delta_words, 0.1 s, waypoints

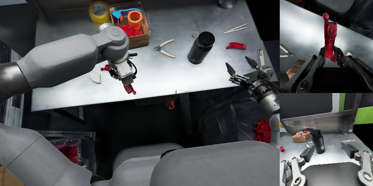R 395 677 351, -32 25 91, 94 1 33, 88. L -73 769 309, 3 100 3, -89 4 -46, 25. Camera 849, 0 95 30, 100 0 0

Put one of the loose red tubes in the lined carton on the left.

L left 47 up 1 near 45 tipaway 1 ccw 2 tipright 1 close 25
